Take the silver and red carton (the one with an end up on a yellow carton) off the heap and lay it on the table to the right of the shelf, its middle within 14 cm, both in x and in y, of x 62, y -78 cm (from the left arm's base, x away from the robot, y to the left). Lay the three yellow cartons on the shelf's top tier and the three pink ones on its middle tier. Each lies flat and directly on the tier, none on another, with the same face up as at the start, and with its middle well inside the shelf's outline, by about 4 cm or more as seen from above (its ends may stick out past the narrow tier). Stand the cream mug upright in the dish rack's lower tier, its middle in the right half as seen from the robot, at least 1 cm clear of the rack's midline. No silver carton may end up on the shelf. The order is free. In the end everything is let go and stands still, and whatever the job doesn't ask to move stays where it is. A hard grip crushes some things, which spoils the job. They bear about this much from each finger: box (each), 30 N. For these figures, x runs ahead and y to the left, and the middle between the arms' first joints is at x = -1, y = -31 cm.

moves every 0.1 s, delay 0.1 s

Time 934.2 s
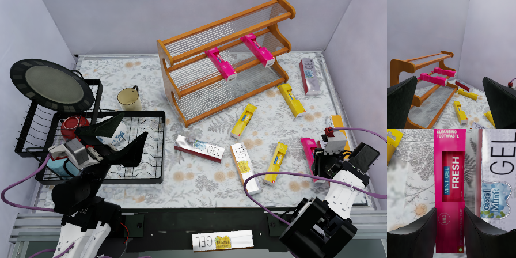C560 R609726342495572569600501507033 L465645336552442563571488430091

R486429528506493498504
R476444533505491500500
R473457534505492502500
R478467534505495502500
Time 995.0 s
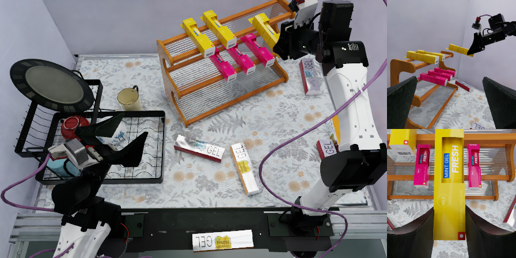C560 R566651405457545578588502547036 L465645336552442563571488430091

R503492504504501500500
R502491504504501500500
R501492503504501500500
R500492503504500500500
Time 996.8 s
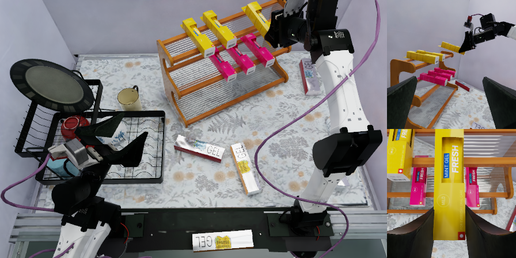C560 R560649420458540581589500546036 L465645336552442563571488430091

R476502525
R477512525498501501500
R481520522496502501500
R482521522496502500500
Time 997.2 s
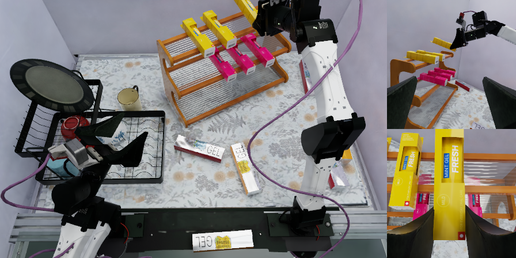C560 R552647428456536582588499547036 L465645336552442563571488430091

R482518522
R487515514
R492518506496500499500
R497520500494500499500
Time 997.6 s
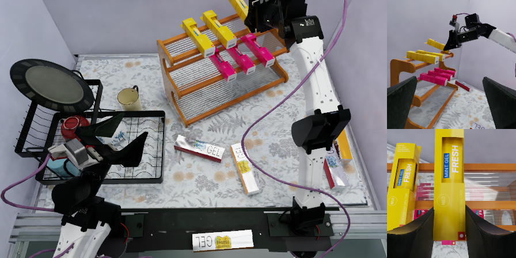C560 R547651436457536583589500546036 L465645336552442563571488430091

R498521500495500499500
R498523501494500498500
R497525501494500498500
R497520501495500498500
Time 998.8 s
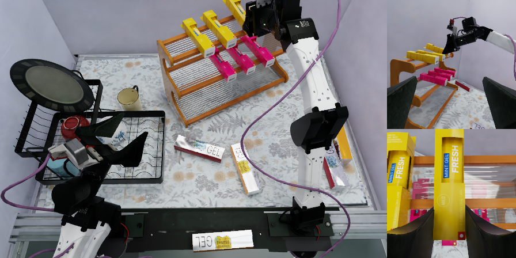C560 R547656436458540581589500545036 L465645336552442563571488430091

R497512500497500499500
R498510500
R498504500
R500503500
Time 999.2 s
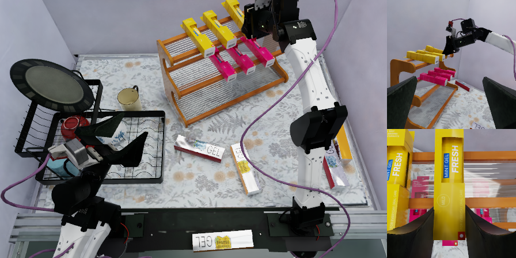C560 R546659436458542580589501546036 L465645336552442563571488430091

hold
hold
hold
hold
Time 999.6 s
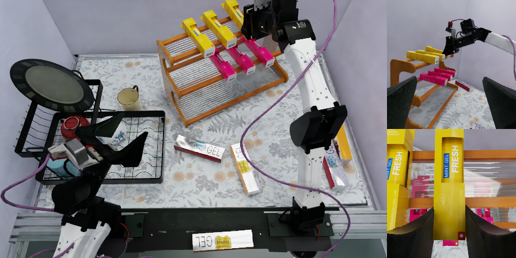C560 R546660436458543580589501546036 L465645336552442563571488430091

hold
R501499500500500500517
R501500500500500500517
R501499500500500500514
hold
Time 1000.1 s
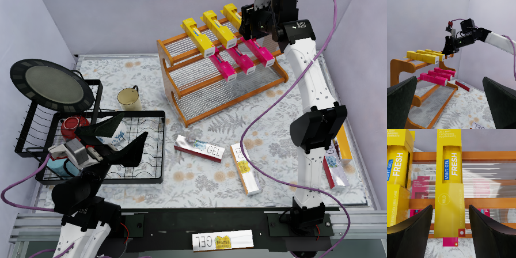C560 R546659437458542581589501546051 L465645336552442563571488430091

R507495486
R513489474
R512489474
R517474465
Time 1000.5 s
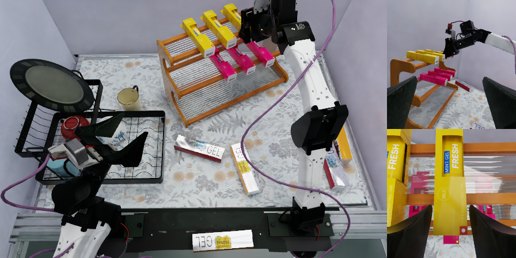C560 R547664433459547578589502545052 L465645336552442563571488430091

R521465462505499501500
R522470458504499501500
R517473468504498500500
R512480473504498500500
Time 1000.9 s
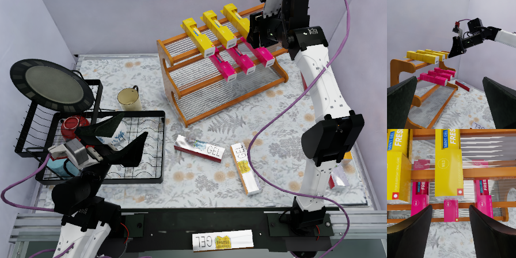C560 R553657424460545580590502544052 L465645336552442563571488430091

R509489477503497500500
R509499477
R510495478
R509489482504498500500
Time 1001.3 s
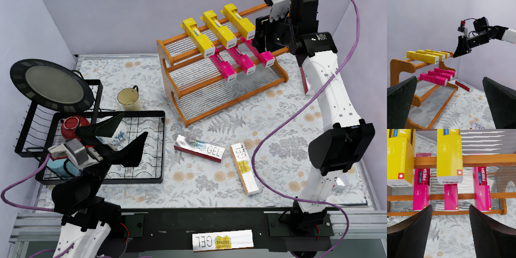C560 R555658419460546579590503544052 L465645336552442563571488430091

R507486483504498500500
R506487484504497500500
R506489485504498500500
R506492485503498500500
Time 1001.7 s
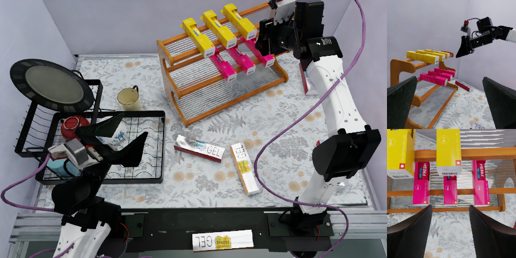C560 R557657415459544580590502544052 L465645336552442563571488430091

R505492485502498500500
R503490489503498500500
R503490491503498500500
R502492492502498500500
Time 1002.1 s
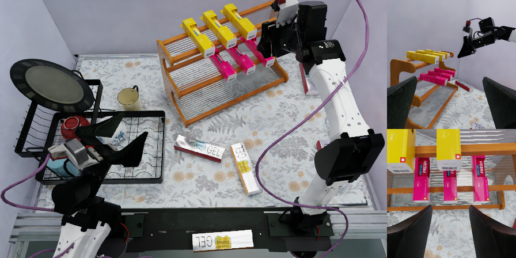C560 R558657414460544580590502544052 L465645336552442563571488430091

R502492492
R502492493
R502492493
R502493493
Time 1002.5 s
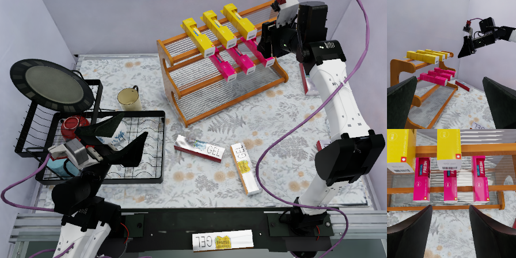C560 R558656413459543580589502545052 L465645336552442563571488430091

R501495494
R500499496
R499503498
R500506500
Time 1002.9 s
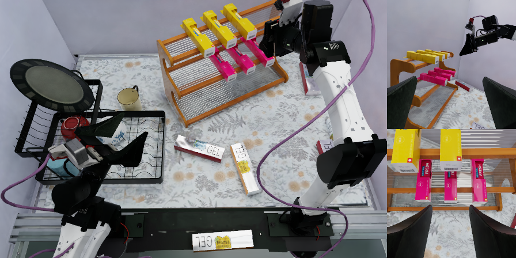C560 R558653412458541581589501546052 L465645336552442563571488430091

R500507501
R500506501
R500506501
R500505501
R500505501
R500504501
R500504502
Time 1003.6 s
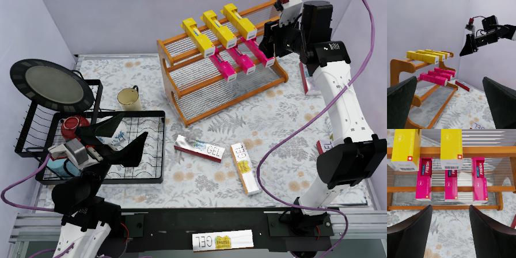C560 R558654411458542580589501546052 L465645336552442563571488430091

R500503502
R500503502
R500503502
R500502502
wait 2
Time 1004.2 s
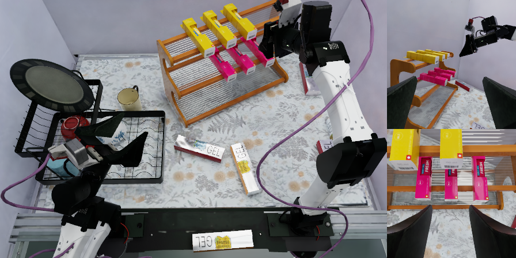C560 R558655412458543580589501546052 L465645336552442563571488430091

hold
hold
hold
L500509513495497505460
L500517525489494510460
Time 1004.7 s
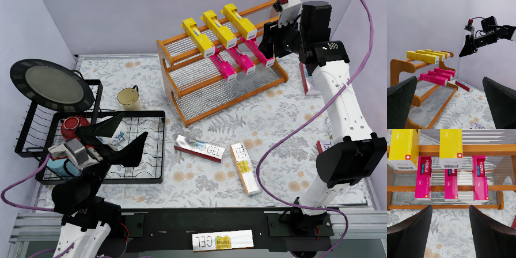C560 R558655412458543580589501546052 L465645336552442563571488430081

L500526537484492514460
L500530543481491517487
L498531543480492518492
L497531541480492518500
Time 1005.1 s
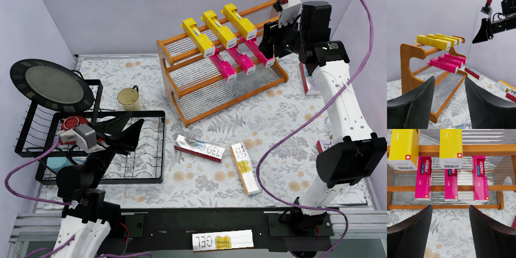C560 R558655412458543580589501546052 L465654349552461576578485439041

L497520527487495513500
L496520525487495513500
L494521527487495513500
L494512522491495511500
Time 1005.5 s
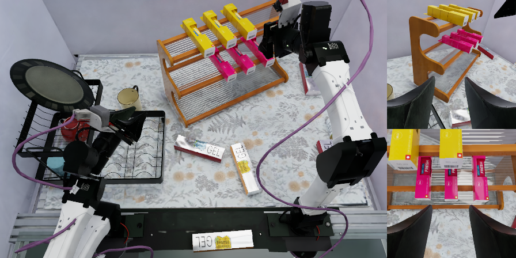C560 R558655412458543580589501546052 L464661357551480583583485446041

L492516526489495512500
L491520528487495513500
L491511522491495510500
L490514526489495511500
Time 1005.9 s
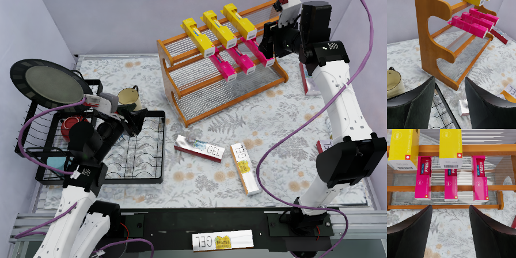C560 R558655412458543580589501546052 L463669367549500587586487451041

L489519527487494512500
L489511522490495510500
L488510527490494510500
L486518528487494511500
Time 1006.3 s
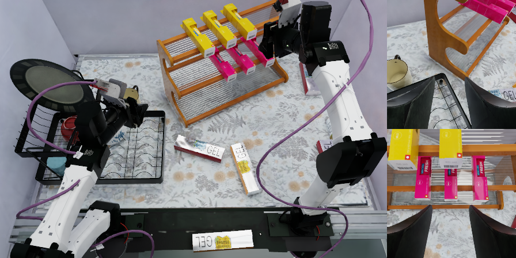C560 R558655412458543580589501546052 L462676373546516587589488455041

L487512523490495509500
L486512526489495510500
L485516527488495511500
L487511524490495509500
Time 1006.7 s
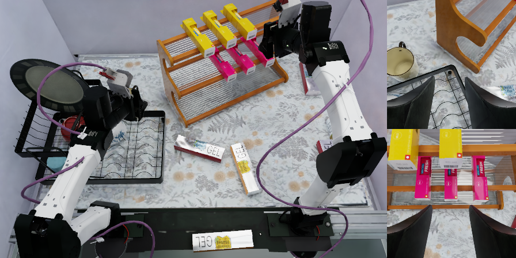C560 R558655412458543580589501546052 L459684382540535585592490461041

L486517526488495510500
L485520526486495510500
L486512524489496509500
L485517526487496509500
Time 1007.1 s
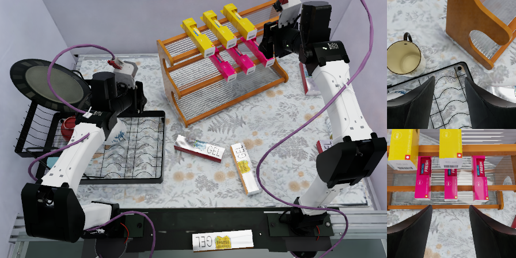C560 R558655412458543580589501546052 L456691391533551579594492466041

L484521524485496509500
L486515522488496508500
L486519523487496508500
L485520519486496508500
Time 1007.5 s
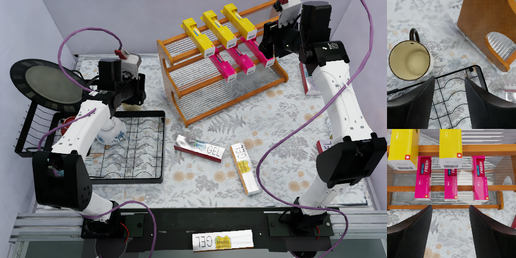C560 R558655412458543580589501546052 L454698397527563573595494470041

L485517521487497508500
L487511515491498506500
L488511509492498505500
L489507507493498504500
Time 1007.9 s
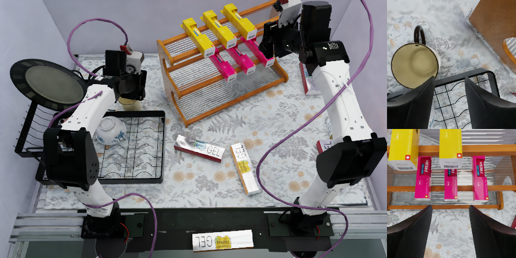C560 R558655412458543580589501546052 L451705403521575563596496473041

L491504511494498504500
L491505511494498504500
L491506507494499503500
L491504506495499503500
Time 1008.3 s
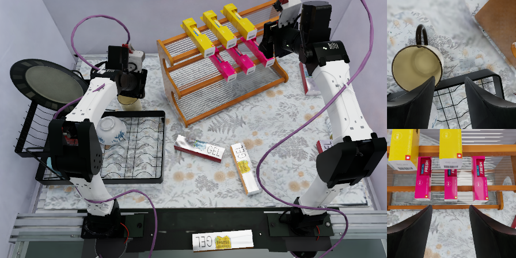C560 R558655412458543580589501546052 L450708406518579558597497474041

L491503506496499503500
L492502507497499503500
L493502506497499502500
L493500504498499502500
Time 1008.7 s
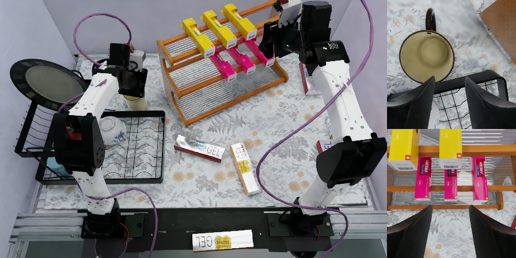C560 R558655412458543580589501546052 L449710408517582555597497475041

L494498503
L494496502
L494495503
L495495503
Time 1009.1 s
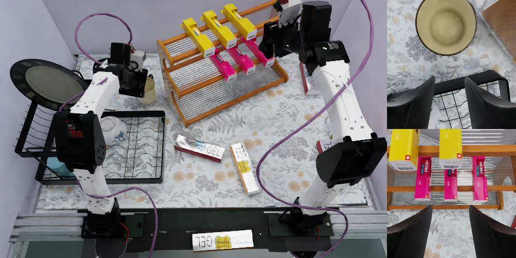C560 R558655412458543580589501546052 L449711408516583554597497475041

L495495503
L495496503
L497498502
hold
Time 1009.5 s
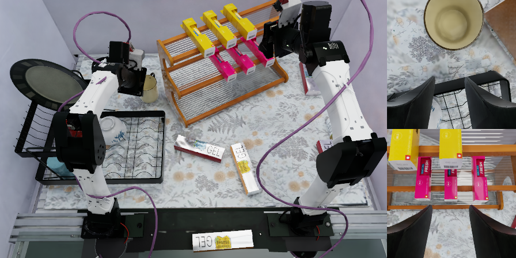C560 R558655412458543580589501546052 L448709409515582555597498476041

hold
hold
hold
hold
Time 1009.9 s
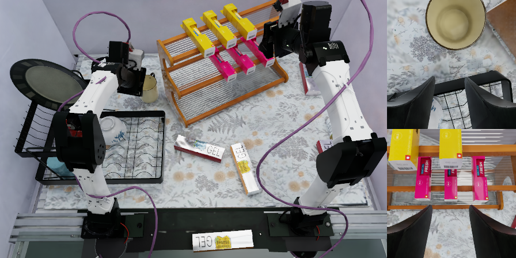C560 R558655412458543580589501546052 L448710408515583554597499476041

hold
L499497508503493499500
L497495516506486499500
L496494524509480498500
L496493530511476498500
L495493533513474498500
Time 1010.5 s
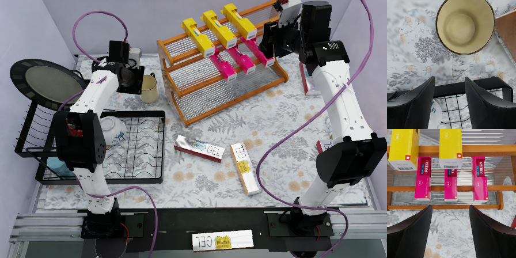C560 R558655412458543580589501546052 L445710412507581558599500489041

L497492533514473499500
L501492526512480499500
L501493524512481499500
L501493522511482500500
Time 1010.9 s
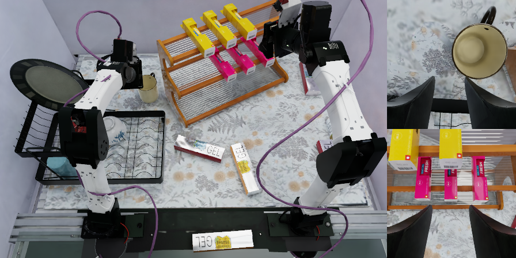C560 R558655412458543580589501546052 L443710418494576564600501509041

L500494522511483500500
L502494518510487500500
L502495516509488500500
L501495515509488500500
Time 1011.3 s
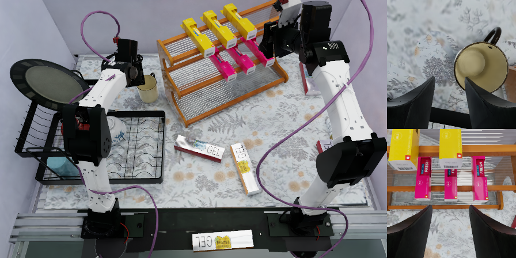C560 R558655412458543580589501546052 L442710422485573567598502520041

L502496515509488500500
L503497515509488501500
L503496514509488501500
L503494513508491500500
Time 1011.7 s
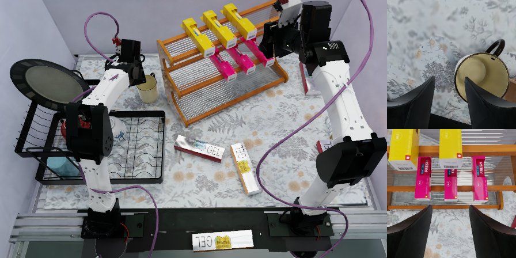C560 R558655412458543580589501546052 L442711425477570568595502530041

L503493510507494500500
L503493508506496499500
L504493506505497499500
L504494506505497499500
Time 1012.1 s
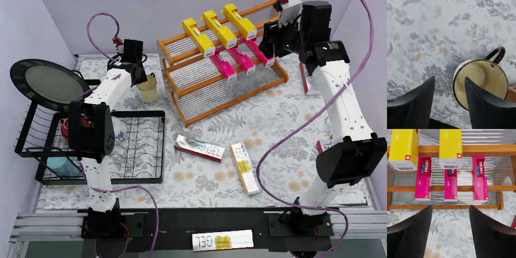C560 R558655412458543580589501546052 L441711426474568568594502534041

L504494506504498499500
L504495505504498500500
L504496504
L503499502
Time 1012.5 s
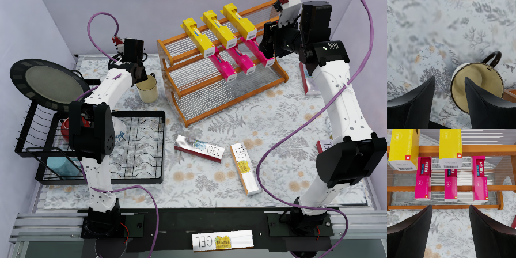C560 R558655412458543580589501546052 L442709427473566570593500536041

hold
hold
L499502499
hold
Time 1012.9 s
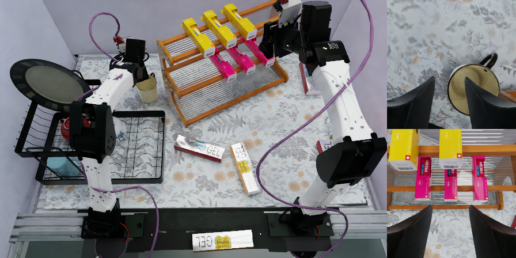C560 R558655412458543580589501546052 L443709428473565571593500536041

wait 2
L499503498
L500507498
L500509497
L501513497
L501517495
L501518494
L501519494
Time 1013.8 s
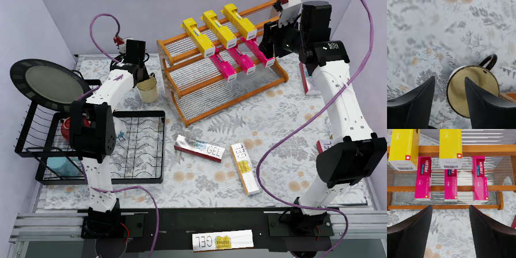C560 R558655412458543580589501546052 L443710428473564572593499536041

L501519495
L501519495
L501520495
L501518495
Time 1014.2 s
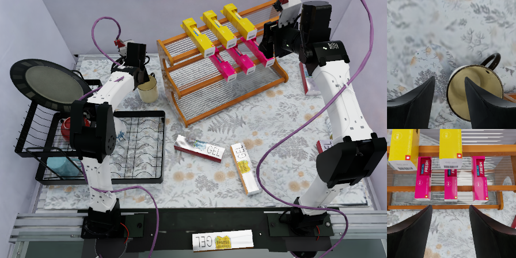C560 R558655412458543580589501546052 L443713428473564572593500536041

L501517495
L501517496
L501518495
L501520495
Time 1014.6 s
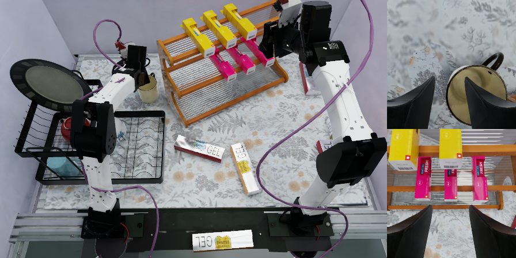C560 R558655412458543580589501546052 L443716428473564572593499536041

L501518494
L501514494
L501510495
L501509495
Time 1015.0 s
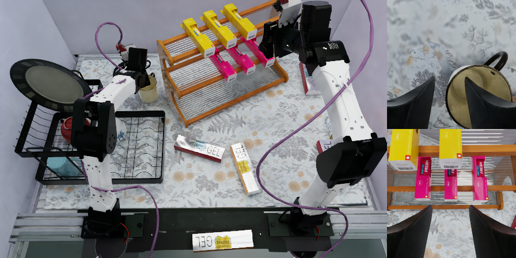C560 R558655412458543580589501546052 L443718428473564572593500536041

L501509494
L501509494
L501508494
L501505496
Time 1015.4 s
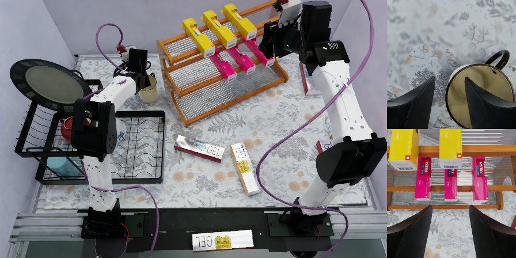C560 R558655412458543580589501546052 L443720427473565571593500536041

L500502498
hold
hold
hold
